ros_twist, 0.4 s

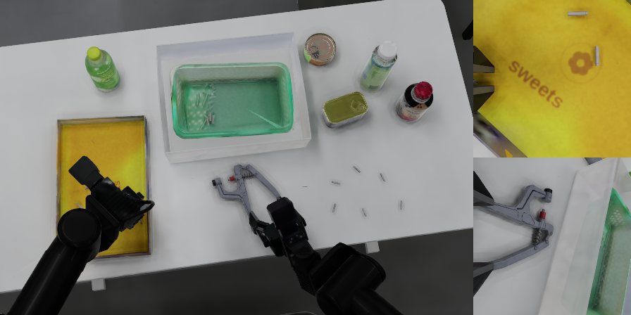R 395 -63 31, 70 32 -65, 41 -91 0, 61. L 409 241 23, 7 0 -100, 67 -74 5, 14. Camera 144 24 1368, 27 -2 -96, -7 -100 0

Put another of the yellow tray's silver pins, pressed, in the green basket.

right_twist: {linear: {x: 0.000, y: 0.000, z: 0.012}, angular: {x: 0.00, y: 0.00, z: 0.00}}
right_gripper: {position: 0.062}
left_twist: {linear: {x: 0.001, y: 0.001, z: -0.008}, angular: {x: 0.00, y: 0.00, z: 0.00}}
left_gripper: {position: 0.014}
